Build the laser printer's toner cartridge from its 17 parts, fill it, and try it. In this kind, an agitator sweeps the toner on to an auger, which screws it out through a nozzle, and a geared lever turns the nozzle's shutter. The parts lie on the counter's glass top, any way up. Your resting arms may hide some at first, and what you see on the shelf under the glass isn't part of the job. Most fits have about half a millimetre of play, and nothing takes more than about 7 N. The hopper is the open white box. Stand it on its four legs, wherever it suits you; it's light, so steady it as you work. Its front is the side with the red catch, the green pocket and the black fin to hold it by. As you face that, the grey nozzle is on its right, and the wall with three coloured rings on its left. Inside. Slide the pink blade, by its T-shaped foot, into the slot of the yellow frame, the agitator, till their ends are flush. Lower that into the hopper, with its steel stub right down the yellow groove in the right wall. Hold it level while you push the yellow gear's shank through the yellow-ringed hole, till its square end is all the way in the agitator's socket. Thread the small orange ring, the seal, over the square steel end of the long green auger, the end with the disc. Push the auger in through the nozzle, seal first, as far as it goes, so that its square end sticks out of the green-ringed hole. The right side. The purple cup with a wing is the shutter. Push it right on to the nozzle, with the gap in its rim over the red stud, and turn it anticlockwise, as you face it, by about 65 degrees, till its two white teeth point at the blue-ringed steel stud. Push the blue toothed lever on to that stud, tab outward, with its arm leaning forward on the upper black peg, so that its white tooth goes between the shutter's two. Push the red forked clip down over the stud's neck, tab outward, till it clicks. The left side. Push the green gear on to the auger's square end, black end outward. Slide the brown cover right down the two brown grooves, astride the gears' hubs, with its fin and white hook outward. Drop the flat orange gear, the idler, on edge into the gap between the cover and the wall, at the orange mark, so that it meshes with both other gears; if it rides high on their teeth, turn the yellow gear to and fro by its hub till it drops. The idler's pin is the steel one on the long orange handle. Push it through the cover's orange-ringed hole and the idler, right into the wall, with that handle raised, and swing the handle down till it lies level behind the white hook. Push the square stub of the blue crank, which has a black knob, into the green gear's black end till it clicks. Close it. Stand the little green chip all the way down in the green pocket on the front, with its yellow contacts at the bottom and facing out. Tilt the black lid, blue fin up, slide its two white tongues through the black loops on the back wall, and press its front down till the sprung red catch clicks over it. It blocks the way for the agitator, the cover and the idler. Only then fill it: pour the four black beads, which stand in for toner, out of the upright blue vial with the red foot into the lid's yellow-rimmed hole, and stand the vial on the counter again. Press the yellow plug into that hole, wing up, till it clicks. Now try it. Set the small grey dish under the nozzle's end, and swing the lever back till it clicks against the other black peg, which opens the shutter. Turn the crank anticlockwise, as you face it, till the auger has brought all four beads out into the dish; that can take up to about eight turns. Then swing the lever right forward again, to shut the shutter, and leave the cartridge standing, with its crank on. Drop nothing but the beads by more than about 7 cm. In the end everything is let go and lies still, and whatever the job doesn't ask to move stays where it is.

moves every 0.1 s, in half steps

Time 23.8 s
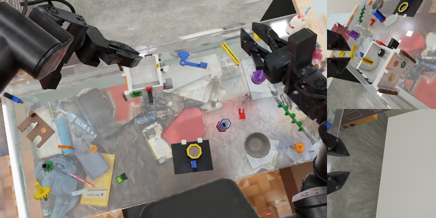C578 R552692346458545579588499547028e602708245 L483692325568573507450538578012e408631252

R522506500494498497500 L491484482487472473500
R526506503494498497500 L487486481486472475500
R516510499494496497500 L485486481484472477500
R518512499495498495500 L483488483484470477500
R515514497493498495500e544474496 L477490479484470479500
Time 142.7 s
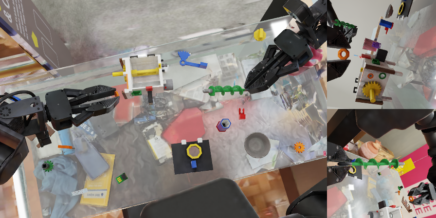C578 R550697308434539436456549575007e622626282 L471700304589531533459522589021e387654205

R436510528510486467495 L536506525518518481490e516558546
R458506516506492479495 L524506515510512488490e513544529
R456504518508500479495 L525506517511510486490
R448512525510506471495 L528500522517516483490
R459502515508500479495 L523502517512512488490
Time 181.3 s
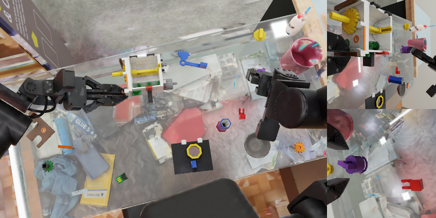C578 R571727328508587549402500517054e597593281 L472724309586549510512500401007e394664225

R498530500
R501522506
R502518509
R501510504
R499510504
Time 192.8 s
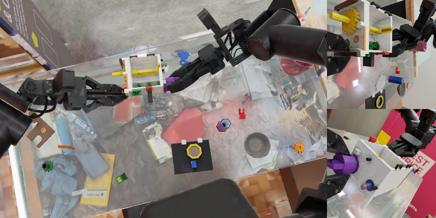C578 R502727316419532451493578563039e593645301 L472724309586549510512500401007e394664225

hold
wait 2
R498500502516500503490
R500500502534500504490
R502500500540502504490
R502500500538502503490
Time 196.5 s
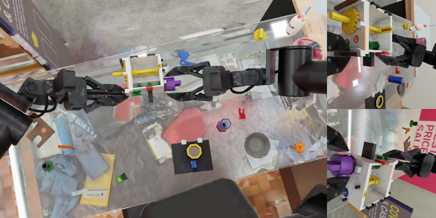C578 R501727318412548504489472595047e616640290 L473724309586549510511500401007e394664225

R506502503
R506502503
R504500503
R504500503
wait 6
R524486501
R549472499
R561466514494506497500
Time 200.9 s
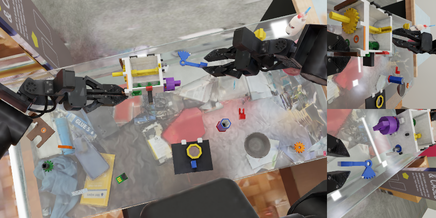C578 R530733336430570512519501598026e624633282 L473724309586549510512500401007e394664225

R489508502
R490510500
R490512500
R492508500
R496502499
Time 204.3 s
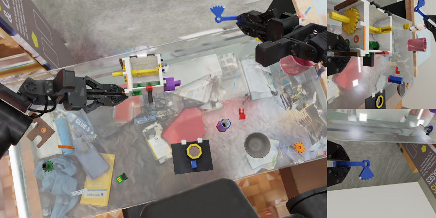C578 R551704360445561557484426565010e639638261 L473724309586549510512500401007e394664225

R496470509532486492492
R493470507532486492492
R487472504532484490492
R484474499530482490492
R479474494530482491492
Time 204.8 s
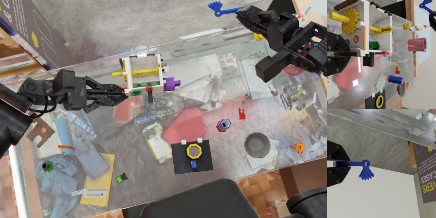C578 R549697362442549565467413537010e641645257 L473724309586549510512500401007e394664225

R475474491530482491492
R472478487529480489492
R472480485529480489492
R472480485530480490492
R473482483529480489492
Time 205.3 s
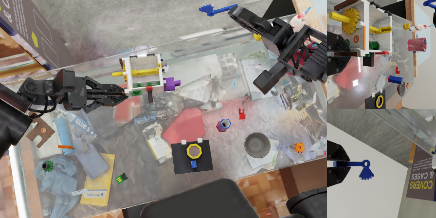C578 R542692359435537566453412504010e642647255 L473724309586549510512500401007e394664225

R473486481527480489492
R474486479529480489492
R472490474529478489492
R473494472527478489492
R475498473527478487492
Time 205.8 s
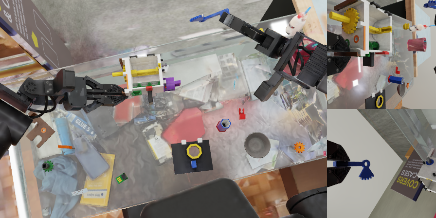C578 R536689353426529561446421471010e642648255 L473724309586549510512500401007e394664225

R473498468527478487492
R472502464525478486492
R473504462525478486492
R476508465525478484492
R478510465523478484492
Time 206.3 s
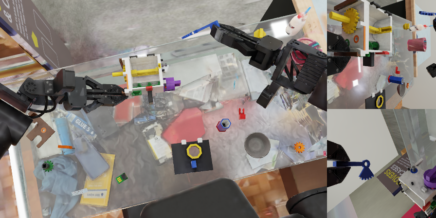C578 R530690345419526552444440442010e642648255 L473724309586549510512500401007e394664225

R482514466524478482492
R484514468526480482492
R489514473526482481492
R492518476524482480492
R496518481524482480492
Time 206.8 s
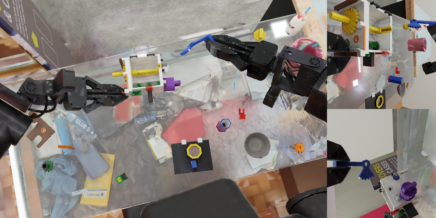C578 R527695338415530544448467421010e642647255 L473724309586549510512500401007e394664225

R499522482525482478492
R501522484525484478492
R501522486525486478492
R497522485525484478492
R495522485525482478492
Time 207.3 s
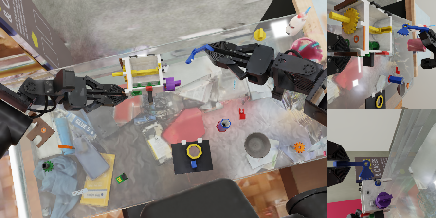C578 R527702335417539540457499410010e641646256 L473724309586549510512500401007e394664225

R487522485523480478492
R483524484521480477492
R476524485521480475492
R470522486519478477492
R460520484517476477492
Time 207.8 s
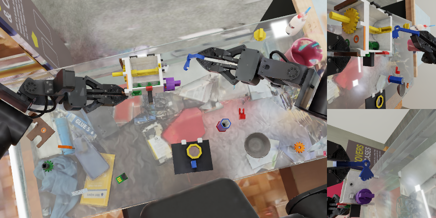C578 R522707332419549533476524406010e636634267 L473724309586549510512500401007e394664225

R458518488517476475492
R456516487517476477492
R463512491514480480492
R471510492509484483492
R482504497506492491492
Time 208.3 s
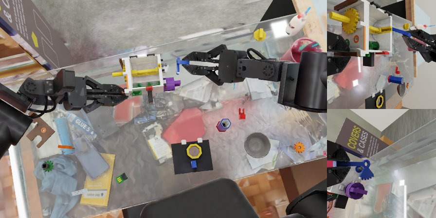C578 R513710330424559526498537407010e624623279 L473724309586549510512500401007e394664225

R486504497505494495492
R485506495505492493492
R484504497505490493491e472478517
R486502497505492493492
R488504500506494491491
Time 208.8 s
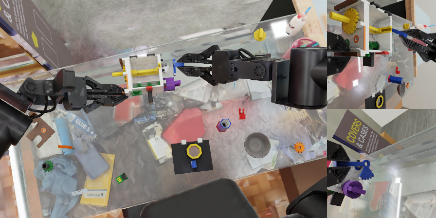C578 R510712329426563523506541409010e619619283 L473724309586549510512500401007e394664225

R484502499505492493492
R486498497505494495491
R494500499
R496498497
hold
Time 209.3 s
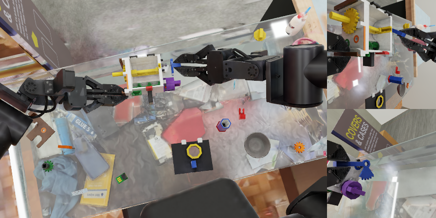C578 R508712329427565523511544411010e616617285 L473724309586549510512500401007e394664225

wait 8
R495500495500500502491
R491498492
R490500488500498502491
R492502490
R495504493
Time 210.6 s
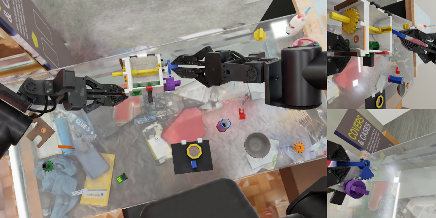C578 R506712327426563523510544411010e615617285 L473724309586549510512500401007e394664225

R494502497
R496504497
R498504500498500500491
R498502498
hold
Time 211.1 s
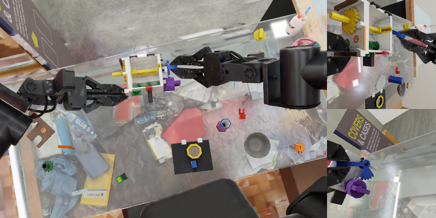C578 R505712327426564523510543411010e615617285 L473724309586549510512500401007e394664225

R498502498
R497502495502498500491
R497502495
R497500495502500500491
R496500497
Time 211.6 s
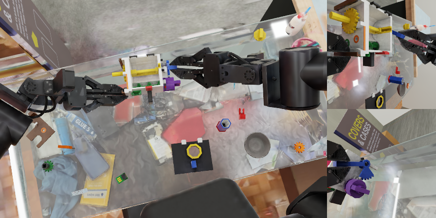C578 R505712327426563524510545411010e615617286 L472724309586549510512500401007e394664225

hold
R496500499
R494500499498498502491
R494500499
R496500499
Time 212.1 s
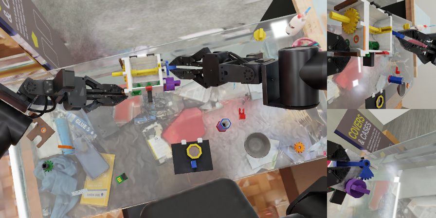C578 R505712327426563523511544411010e614617286 L472724309586549510512500401007e394664225

R496498497
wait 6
R492500499500502502491
R486500497
R484500497500502502491
R488500498
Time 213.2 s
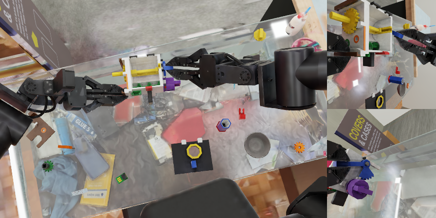C578 R502712326426563523509544410010e613617287 L472724309586549510512500401007e394664225

R494500499
hold
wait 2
R496500499
R490500498
R492500499
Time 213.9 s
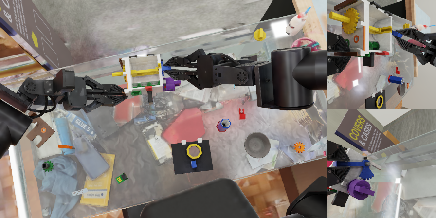C578 R501712326426563524508544411010e611617288 L472724309586549510512500401007e394664225

hold
hold
hold
R498500498500500500514
R500500498500500500510
R500500498500500500507
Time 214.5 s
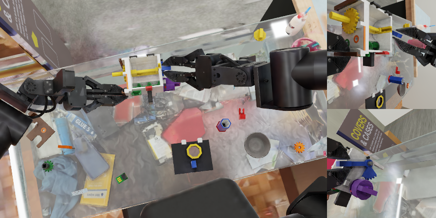C578 R500711326425562523509544411018e611617288 L472724309586549510512500401007e394664225

R506504503
R506504503
R507504505
R507504505
R506504503
R506504503
R505504505
R506504503
R506504503
R506504503
R506504503
R506504503
R506502503
R504502503
hold
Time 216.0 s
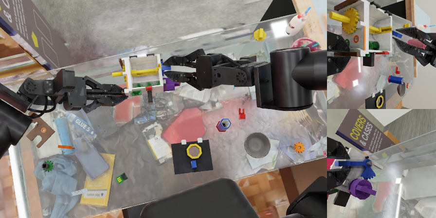C578 R500712326425562524508544411018e612616287 L472724309586549510512500401007e394664225

hold
R522484494500500498509
R543466488500500498509
R550466485496512501507
R550478485490524500500
R543496480486530499500
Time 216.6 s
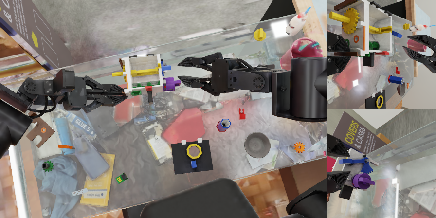C578 R511708322430565528498539408027e621615279 L472724309586549510512500401007e394664225

R534504482488532500500
R532510480486532499500
R532510482484532499500
R532510482486532499500
R532510482486532497500
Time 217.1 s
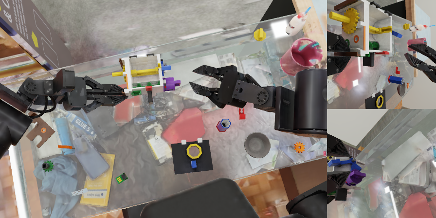C578 R520711318441571540469526408027e625616275 L472724309586549510512500401007e394664225

R532512480484532499500
R530510483486532499500
R532512482486534499500
R532512482484532497500
R530512481484532499500
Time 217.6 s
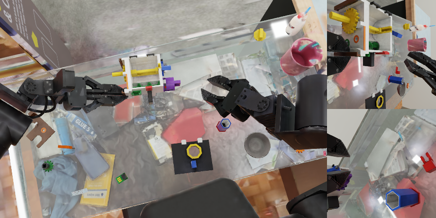C578 R529714314456578545442514420027e627617274 L472724309586549510512500401007e394664225

R530512483486532499500
R532514480486532499500
R532514482486532499500
R532514482484534499500
R532514482484534499500
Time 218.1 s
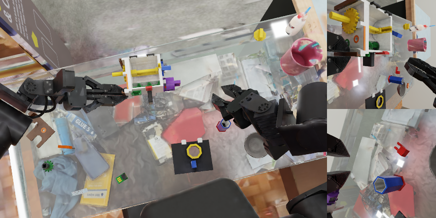C578 R538717310472584546420506440027e629619273 L472724309586549510512500401007e394664225

R532514480484532499500
R533516478484532499500
R532514480484534499500
R532514480484534499500
R532516480484534499500
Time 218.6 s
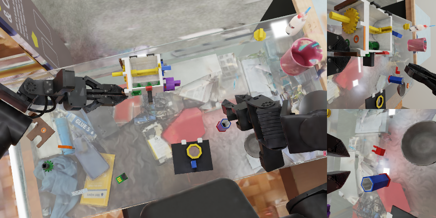C578 R547721305487591540406500467027e631623271 L472724309586549510512500401007e394664225

R531516477484534499500
R528514479486530499500
R524512482488524500500
R521510488490520500500
R511504496496512501500
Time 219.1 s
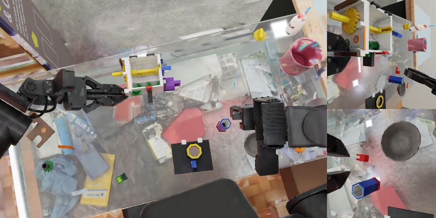C578 R554724301496595531401499489027e634627269 L472724309586549510512500401007e394664225

R509504498496510501500
R511504496494512499500
R513504496494514499500
R511506494496514499500e507518493
R512506492494514499500
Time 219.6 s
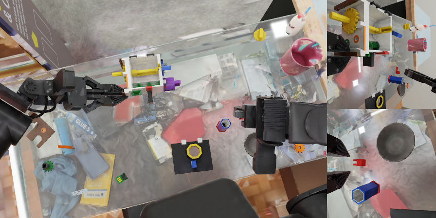C578 R557725299500596527400500501027e635630267 L472724309586549510512500401007e394664225

R508506491494508501500
R504502499
hold
hold
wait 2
R499518496
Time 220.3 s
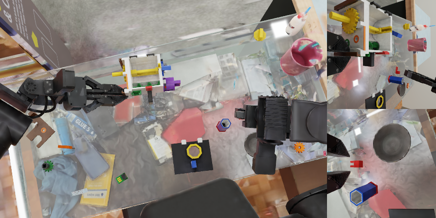C578 R558726299500597526400499503027e636631267 L472724309586549510512500401007e394664225

R500532490
R502536480496500499500
R501530486
R501524496
R502520500
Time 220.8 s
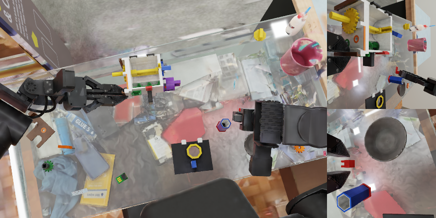C578 R558732298500597525400499504027e634631270 L472724309586549510512500401007e394664225

R500512500
R500512500
R500514502
R500516502
R500514502
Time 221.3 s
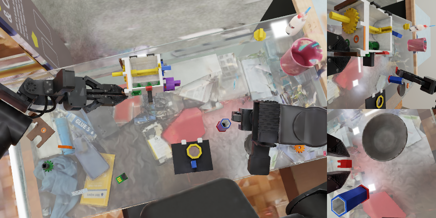C578 R558736298500597525400499504027e632630272 L472724309586549510512500401007e394664225

R500508500
hold
hold
hold
R500502500500500500474
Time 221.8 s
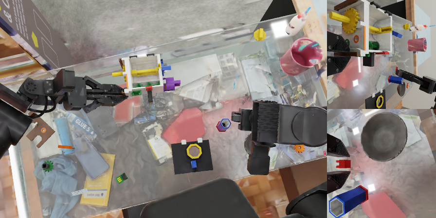C578 R558736298500597525400499504023e632630273 L472724309586549510512500401007e394664225

R500500500500500500474
R500500500500500500483
R500500500500500500486
R500500500500500500486
R500500500500500500486
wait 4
R500470502498502500490
R502438502498504502490
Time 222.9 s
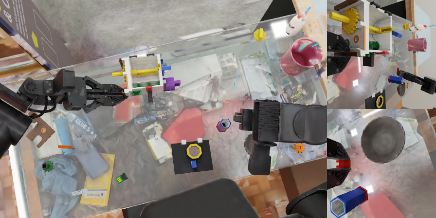C578 R559733297501597523400500505016e633631271 L472724309586549510512500401007e394664225

R499430518496516509490
R499440524491530517490
R504450531488534518490
R505456529488534520490
R503460529488532518490
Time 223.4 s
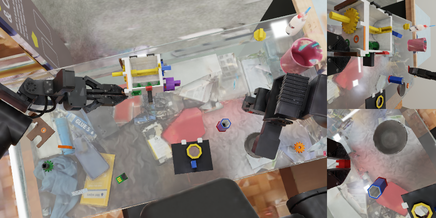C578 R560721301493599512405490531016e641643258 L472724309586549510512500401007e394664225

R499464526486532520490
R497468528486532520490
R493474525486532522490
R489480524486528522490
R483484523484528521490
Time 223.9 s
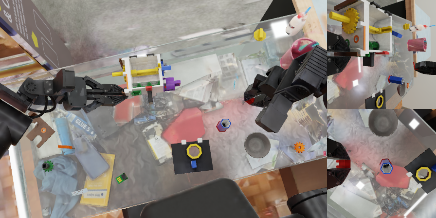C578 R558714306476597501420480557016e642650254 L472724309586549510512500401007e394664225

R479490523483528523490
R477494522483526523490
R472498521483524525490
R470498521483524523490
R468500520481524523490
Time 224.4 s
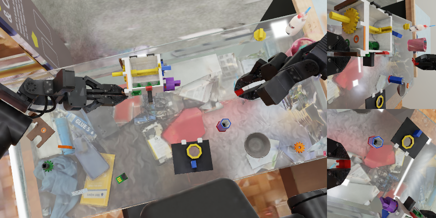C578 R550713312454588494442475577016e641646257 L472724309586549510512500401007e394664225

R463500522483522525490
R461502525483520525490
R457506522479518525490e467416557
R457514522477516522490
R449514521479514525490
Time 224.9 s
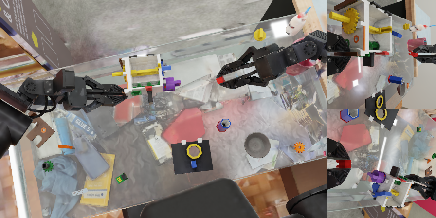C578 R536711319431572491464476590016e635630268 L472724309586549510512500401007e394664225

R443514522477514526490
R441514523477514526490
R467516512487508514490
R465516512487506514490
R443506524483508523490
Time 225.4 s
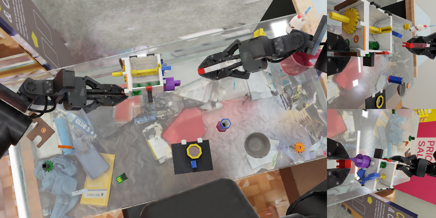C578 R523711325416554489477484596016e625631280 L472724309586549510512500401007e394664225

R454514516485506515490
R457520512485506515490
R447510521484506519490
R450516517484504517490
R470514507492502509490
